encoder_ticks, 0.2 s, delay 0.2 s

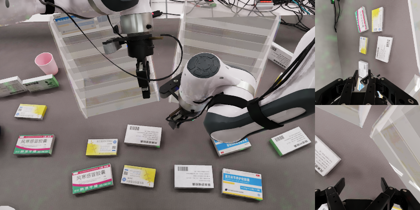R joints 36 21 15 -128 -24 153 35, 352 -77 75, 14 3 -99, 61 -79 6, 88. L joints -32 32 -10 -85 -22 90 -128, 362 56 233, -61 -8 -79, 79 0 -61, 29. Camera -23 2 799, 52 3 -86, 0 -100 -4
2463,2292,2218,595,1771,3783,2443,88,1686,2411,1933,1079,1792,3072,589,29

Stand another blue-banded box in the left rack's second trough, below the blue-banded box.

2503,2226,2183,527,1798,3754,2682,88,1683,2424,1927,1071,1782,3074,592,28
